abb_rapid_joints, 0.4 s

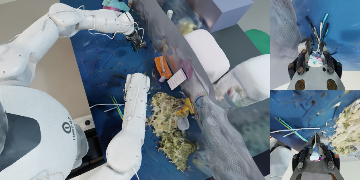R joints -4 -109 -24 -43 6 0 70, 400 127 92, -1 2 -100, 91 -42 -1, 3. L joints 10 -41 13 -47 79 -41 -8, 551 539 99, 35 17 -92, -93 -9 -37, 26. Camera 298 -113 943, 13 33 -94, 93 -36 0
T_ROB_R: MoveAbsJ [-3.9,-109.3,-23.7,-42.8,5.6,-0.4,69.6], vmax, fine, tool0;
T_ROB_R: g_MoveTo 3.5;
T_ROB_L: MoveAbsJ [9.6,-40.7,12.6,-46.6,78.6,-41.1,-7.9], vmax, fine, tool0;
T_ROB_L: g_MoveTo 25.6;

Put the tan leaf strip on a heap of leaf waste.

T_ROB_R: MoveAbsJ [-3.9,-115.2,-27.3,-30.2,-3.9,-33.0,70.9], vmax, fine, tool0;
T_ROB_R: g_MoveTo 0.0;
T_ROB_L: g_MoveTo 26.3;
